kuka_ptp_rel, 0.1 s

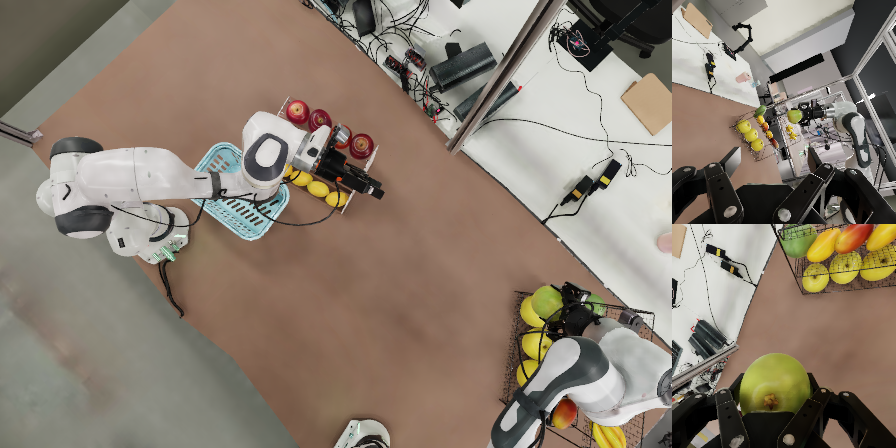R joints 4 13 -6 -71 19 94 57, 658 -448 515, 15 29 -94, -82 -50 -29, 79. L joints -30 -2 -7 -110 -99 146 40, 545 40 565, 34 -92 -17, -30 -28 91, 89. Camera 336 -18 1563, 7 8 -99, 72 -70 0

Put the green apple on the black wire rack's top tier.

R: PTP_REL {A1 0.02, A2 -0.10, A3 -0.33, A4 -0.17, A5 -2.00, A6 0.62, A7 -0.67}
R: GRIP(39.5)
L: PTP_REL {A1 -0.05, A2 -0.05, A3 0.03, A4 -0.04, A5 -0.01, A6 0.02, A7 0.00}
